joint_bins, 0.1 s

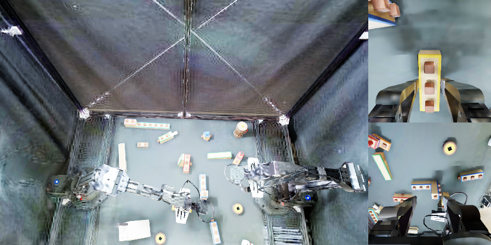R joints -1 -39 28 0 82 -1, -1 -253 265, 0 30 -95, -100 0 0, 46. L joints -9 32 -6 0 63 -5, -82 0 23, 0 -2 -100, -99 10 0, 31. Camera -220 6 1246, 44 0 -90, 3 -100 2

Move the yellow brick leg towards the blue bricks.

128 128 128 128 128 128 198 128 128 128 128 128 128 0
